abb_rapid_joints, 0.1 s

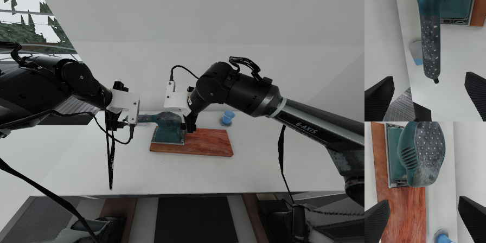R joints 52 106 -105 -13 66 -38, 329 33 244, 46 22 -86, 89 -6 46, 91. L joints -6 77 -77 1 64 83, 336 265 259, 52 0 -85, -85 2 -52, 91. Camera 32 55 526, 68 -3 -73, -2 -100 2
T_ROB_R: MoveAbsJ [51.5,106.2,-105.3,-12.7,66.4,-38.0], vmax, fine, tool0;
T_ROB_R: g_MoveTo 91.0;
T_ROB_L: MoveAbsJ [-5.5,76.6,-77.3,1.3,63.8,83.1], vmax, fine, tool0;
T_ROB_L: g_MoveTo 91.2;

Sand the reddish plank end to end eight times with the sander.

T_ROB_R: MoveAbsJ [50.6,105.2,-104.4,-10.4,65.7,-39.1], vmax, fine, tool0;
T_ROB_R: g_MoveTo 91.3;
T_ROB_L: MoveAbsJ [-5.6,77.1,-79.0,1.0,67.4,83.2], vmax, fine, tool0;
T_ROB_L: g_MoveTo 91.6;
